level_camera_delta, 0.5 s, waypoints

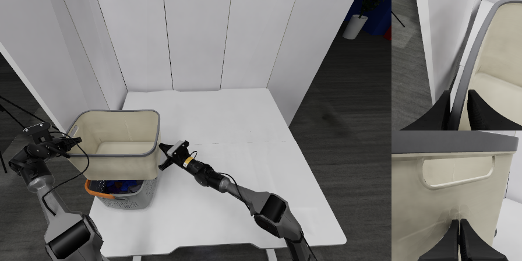R -140 649 510, -79 3 62, 62 0 79, 0. L -502 583 472, -19 63 75, 93 -13 34, 16. Camera 968, 0 73 68, 100 0 0

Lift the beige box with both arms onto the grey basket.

R505502496501498501500 L500503498498498499529
